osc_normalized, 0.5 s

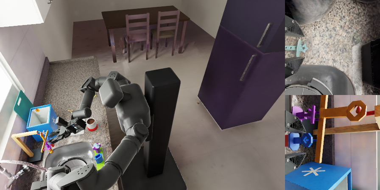R 550 -124 113, 90 -4 -43, -4 -100 0, 44. L 461 298 63, 21 21 -95, 4 -98 -21, 45. Camera 96 690 1164, -19 -70 -69, -96 26 0

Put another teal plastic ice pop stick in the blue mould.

[0.000, 0.000, 0.000, 0.000, 0.000, 0.000, 0.17, 0.013, 0.006, -0.056, -0.002, -0.002, -0.011, 0.18]
